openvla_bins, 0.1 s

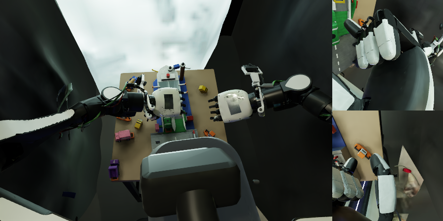R 205 20 732, 0 71 71, 100 -6 6, 26, tips 43 99 66, 46 47 71, 22 75 5, 35 74 -9, 46 75 -28. L -2 11 770, 11 69 72, 99 -15 -1, 36, tips 39 -104 73, 39 -43 75, 22 -73 14, 35 -74 -2, 50 -73 -16. Camera 765, 1 -51 -86

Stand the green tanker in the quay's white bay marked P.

128 128 128 128 128 128 85 128 128 128 128 128 128 128 128 128 128 128 128 128 128 128 128 131 130 127 127 129 117 128 128 128 128 128 128 128 128 128 128 128 128 128 128 128
